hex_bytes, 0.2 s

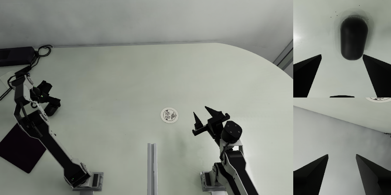R 234 709 372, -33 24 91, -90 21 -38, 57. L -532 834 493, 7 98 20, -94 -1 34, 83. Camera 897, -1 85 53, 100 1 0

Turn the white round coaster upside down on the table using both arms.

94D8F09E260786276C8C972156C82883E83C82F277
